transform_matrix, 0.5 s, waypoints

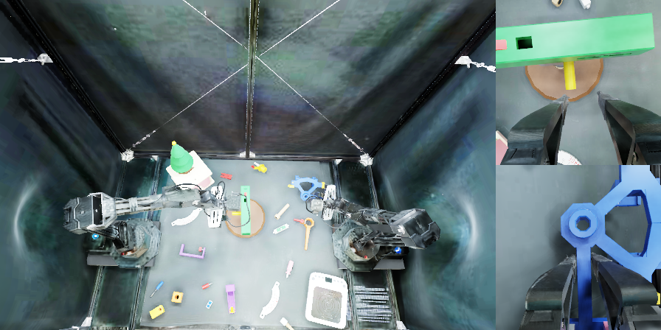R 217 -303 43, 50 48 -72, 83 -6 55, 14. L 88 74 185, 0 -49 -87, -100 1 -1, 29. Camera -217 19 1256, 44 -1 -90, 1 -100 2
right matrix: -0.222 0.834 0.505 0.217 0.876 -0.056 0.478 -0.303 0.427 0.549 -0.719 0.043; gripper: 0.014
left matrix: -0.015 -1.000 -0.001 0.088 -0.872 0.014 -0.490 0.074 0.490 -0.007 -0.872 0.185; gripper: 0.029

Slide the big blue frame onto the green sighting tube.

right matrix: -0.120 0.901 0.417 0.176 0.587 -0.275 0.762 -0.197 0.801 0.336 -0.496 0.106; gripper: 0.000
left matrix: -0.200 -0.972 -0.125 0.024 -0.861 0.235 -0.451 0.065 0.468 0.018 -0.884 0.225; gripper: 0.030
